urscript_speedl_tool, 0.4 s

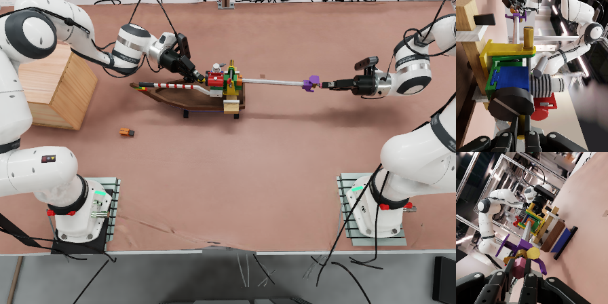R 363 871 620, -100 1 0, 1 89 45, 17. L -103 849 634, 80 -3 -60, -2 -100 3, 12. Camera 1027, 0 93 37, 100 0 0

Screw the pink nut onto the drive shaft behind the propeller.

speedl(in_tool([0.006, -0.007, 0.002, 0.04, 0.03, 1.24]), a=5) # right
rq_move(255) # right
speedl(in_tool([-0.002, -0.002, 0.002, -0.01, 0.00, 0.00]), a=5) # left
rq_move(255) # left
